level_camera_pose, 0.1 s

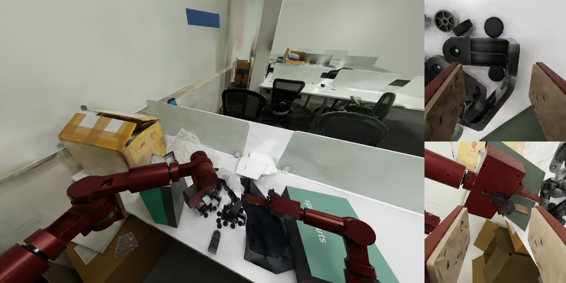R 150 463 252, -88 22 43, 36 89 29, 34. L -36 604 312, 1 100 0, -73 0 -68, 37. Base. Camera 703, 1 62 78, 100 -2 0
R537616313412522543536589529034 L491651328501600500427500432037 B500500500

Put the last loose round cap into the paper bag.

L497660323500600500420500440036
